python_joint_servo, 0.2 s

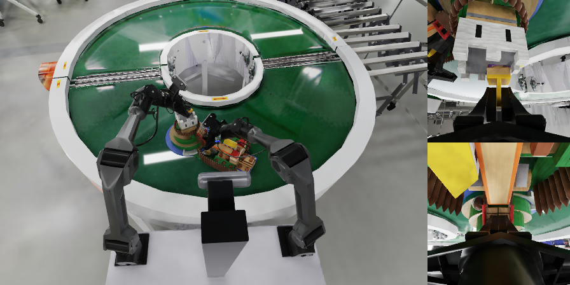R joints 27 122 -85 53 28 -71, 436 22 71, 37 59 -72, -85 53 0, 0. L joints -12 120 -111 -35 56 56, 507 97 195, 43 -55 -71, 81 58 3, 5. Camera -181 28 920, 57 -4 -82, -5 -100 1
right.servo_j([0.464, 2.134, -1.482, 0.925, 0.485, -1.235])
right.gripper.move(0.000)
left.servo_j([-0.204, 2.102, -1.943, -0.607, 0.978, 0.969])
left.gripper.move(0.005)

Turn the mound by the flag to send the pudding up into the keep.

left.servo_j([-0.247, 2.073, -1.884, -0.630, 0.938, 0.954])
left.gripper.move(0.000)
